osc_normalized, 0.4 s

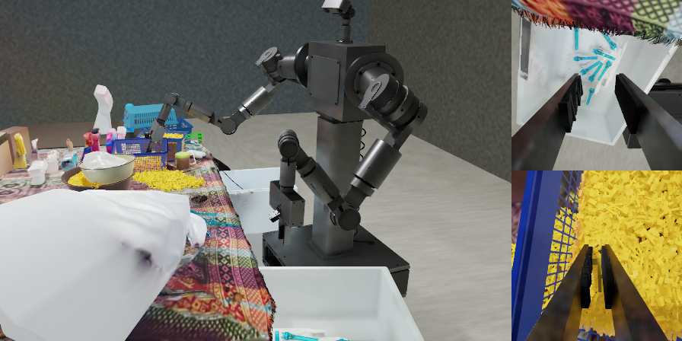R 704 -575 111, 44 0 -90, -3 -100 -2, 9. L 422 526 128, 2 -2 -100, 1 -100 2, 32. Camera 935 1679 815, -32 -88 -34, -94 34 0

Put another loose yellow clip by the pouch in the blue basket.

[-0.001, -0.002, 0.003, 0.000, 0.000, 0.000, 0.17, 0.000, 0.000, 0.000, 0.000, 0.000, 0.000, 0.36]
